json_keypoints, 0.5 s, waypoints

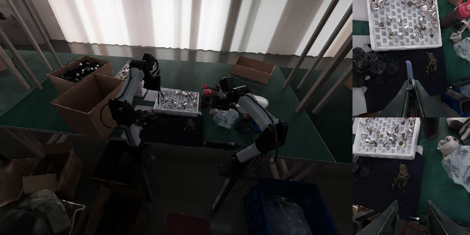R 273 -139 255, 48 33 -81, 17 -94 -28, 38. L 319 214 316, 44 -28 -85, -7 -96 27, 8. Camera -490 0 918, 69 9 -72, 13 -99 0
{"right": {"points": [215.1, -179.0, 352.7, 267.7, -111.9, 263.4, 277.6, -166.5, 247.0]}, "left": {"points": [266.2, 247.4, 418.7, 317.8, 200.7, 320.0, 319.8, 227.7, 312.2]}}

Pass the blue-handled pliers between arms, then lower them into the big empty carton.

{"right": {"points": [218.3, -183.6, 359.2, 274.2, -118.7, 270.1, 284.1, -175.0, 254.9]}, "left": {"points": [222.5, 357.4, 483.3, 304.1, 365.0, 395.1, 302.2, 384.8, 397.3]}}
